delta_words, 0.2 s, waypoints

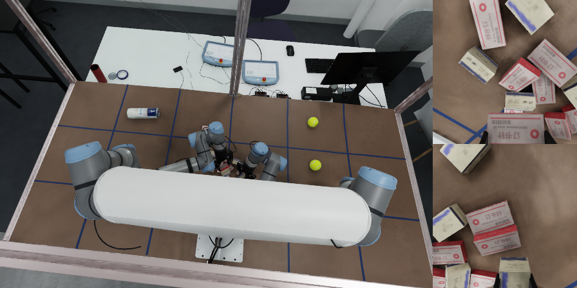R 177 1499 489, -20 96 -19, 68 0 -74, 36. L 65 1470 538, 17 90 -41, 83 9 55, 68. Camera 1573, 1 90 43, 100 -1 0

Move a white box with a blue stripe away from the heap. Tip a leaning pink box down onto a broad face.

R right 59 down 1 away 7 cw 21 close 36 L left 48 down 4 near 40 tipaway 15 cw 16 tipleft 5 close 40
